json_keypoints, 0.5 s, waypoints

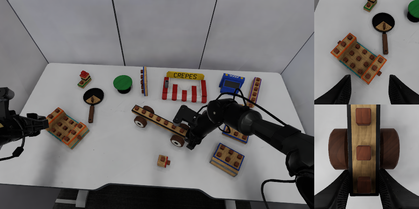R 313 -103 79, 11 24 -96, 91 -42 -1, 31. L 239 339 255, 63 9 -77, 17 -98 3, 42. Camera 20 -8 695, 56 4 -83, 7 -100 0
{"right": {"points": [300.0, -132.2, 194.4, 289.5, -92.3, 78.9, 335.8, -113.8, 78.5]}, "left": {"points": [164.1, 329.0, 348.3, 244.7, 308.7, 256.4, 233.9, 369.8, 254.5]}}

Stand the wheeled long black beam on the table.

{"right": {"points": [300.8, -132.4, 171.7, 304.1, -100.6, 55.7, 322.4, -108.8, 55.7]}, "left": {"points": [161.1, 333.7, 343.4, 241.8, 316.2, 250.8, 230.9, 378.5, 251.0]}}
